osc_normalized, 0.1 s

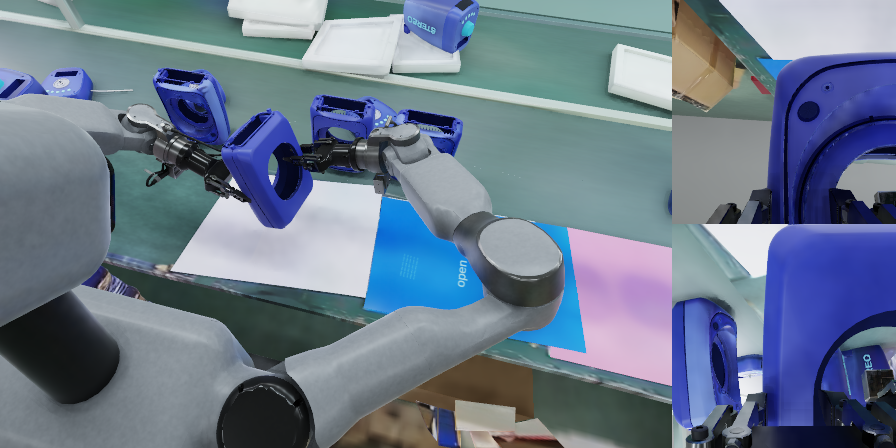R 554 -38 199, 13 92 -36, -98 17 10, 34. L 422 -5 192, -20 -95 -25, 98 -18 -10, 34. Camera -21 -282 860, 52 12 -84, 24 -97 1

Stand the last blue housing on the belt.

[0.001, -0.002, -0.006, 0.000, 0.000, 0.000, -0.38, -0.004, -0.002, 0.001, 0.000, 0.000, 0.000, 1.00]
